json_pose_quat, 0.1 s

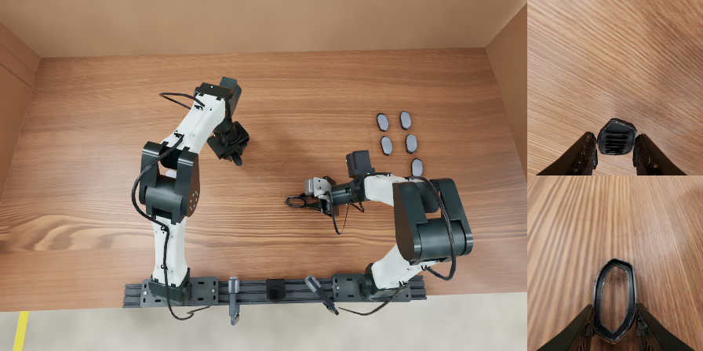R 237 -89 20, -1 85 -53, 100 -1 -4, 30. L 373 109 55, -18 -11 -98, 55 -83 -1, 22. Camera 19 0 903, 32 3 -95, -2 -100 -4
{"right": {"position": [0.237, -0.089, 0.020], "rotation": [0.354, -0.628, -0.607, -0.334], "gripper": 0.030}, "left": {"position": [0.373, 0.109, 0.055], "rotation": [0.025, 0.952, 0.288, -0.103], "gripper": 0.022}}

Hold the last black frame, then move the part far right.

{"right": {"position": [0.257, -0.085, 0.046], "rotation": [0.328, -0.702, -0.533, -0.340], "gripper": 0.025}, "left": {"gripper": 0.017}}
